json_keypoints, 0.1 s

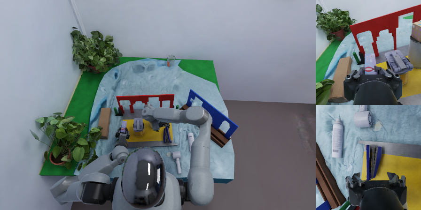R 498 -80 93, 7 -33 -94, -19 92 -34, 82. L 462 210 184, 84 11 -53, -3 -97 -24, 32. Camera -132 -40 1397, 55 1 -84, 2 -100 1
{"right": {"points": [489.3, -40.8, 205.9, 507.9, -127.4, 110.1, 488.2, -33.2, 75.7]}, "left": {"points": [361.6, 196.5, 248.1, 461.6, 184.1, 177.9, 463.0, 235.0, 190.4]}}

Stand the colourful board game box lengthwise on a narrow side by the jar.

{"right": {"points": [489.4, -40.8, 205.9, 507.9, -127.2, 110.1, 488.4, -33.4, 75.8]}, "left": {"points": [388.8, 198.7, 250.2, 487.6, 201.0, 181.5, 487.6, 220.7, 185.0]}}
